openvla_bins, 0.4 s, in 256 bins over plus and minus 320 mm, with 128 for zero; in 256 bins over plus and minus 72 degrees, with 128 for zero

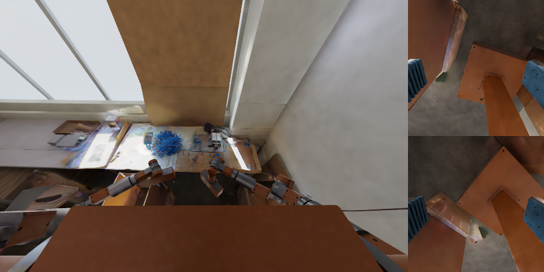R 45 368 797, 1 66 75, 64 57 -51, 88. L -272 336 829, 1 66 75, 95 -23 20, 88. Base. Camera 985, -1 -66 -75

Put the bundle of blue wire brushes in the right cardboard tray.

128 128 128 128 128 128 255 128 128 128 128 128 128 255 136 127 128
